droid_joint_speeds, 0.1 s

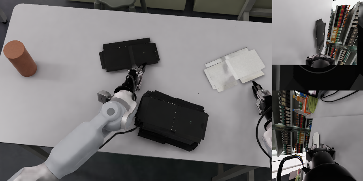R joints -55 42 22 76 127 -21 12, 641 -423 29, 87 28 -42, -36 -24 -90, 24. L joints 38 -77 13 -81 -127 -25 -21, 678 -16 21, 87 -31 -39, 43 9 90, 0. Camera 141 -54 1117, 36 5 -93, 14 -99 0

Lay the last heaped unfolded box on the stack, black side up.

[0.00, 0.00, 0.00, 0.00, 0.00, 0.00, 0.00, 0.73, -0.03, 0.01, 0.00, -0.02, 0.00, -0.02, -0.02, 1.00]
